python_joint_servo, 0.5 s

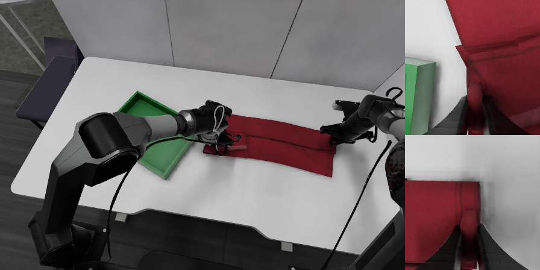R joints -9 125 -88 -2 49 -10, 440 -390 33, 13 -3 -99, 1 -100 3, 12. L joints -45 128 -91 17 49 -42, 365 20 32, 24 5 -97, -20 -97 -10, 12. Camera 18 -21 708, 47 9 -88, 18 -98 0
right.servo_j([-0.161, 2.189, -1.532, -0.039, 0.863, -0.178])
right.gripper.move(0.012)
left.servo_j([-0.784, 2.239, -1.584, 0.295, 0.863, -0.728])
left.gripper.move(0.012)

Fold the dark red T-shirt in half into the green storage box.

right.servo_j([-0.150, 2.126, -1.598, -0.039, 0.942, -0.176])
right.gripper.move(0.000)
left.servo_j([-0.798, 2.176, -1.656, 0.284, 0.937, -0.699])
left.gripper.move(0.000)
